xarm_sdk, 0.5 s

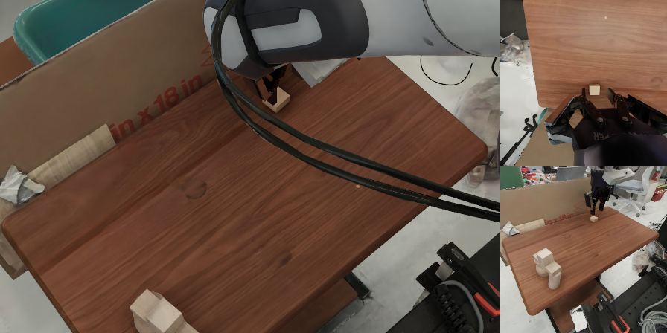R 668 -81 56, -1 -3 -100, -15 99 -3, 55. Camera 259 283 822, 38 -28 -88, -60 -80 0
arm.set_servo_cartesian([668.1, -81.0, 56.3, -178.3, -1.1, -171.5])
arm.set_gripper_position(529)

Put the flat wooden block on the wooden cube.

arm.set_servo_cartesian([677.8, -77.9, 44.4, -179.8, -0.4, -170.6])
arm.set_gripper_position(532)
